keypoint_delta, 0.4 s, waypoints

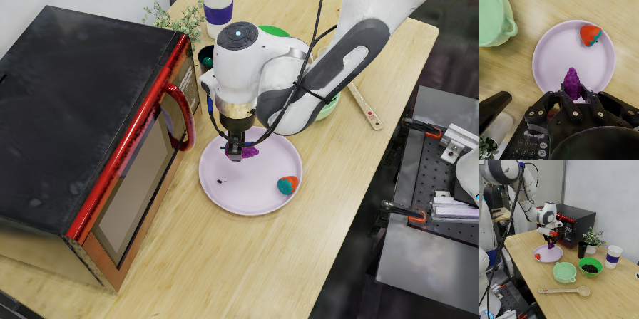R -5 891 592, 0 100 0, -8 0 -100, 41. Camera 972, 0 84 54, 100 0 0

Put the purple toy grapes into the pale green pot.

R509491500497500459503500539
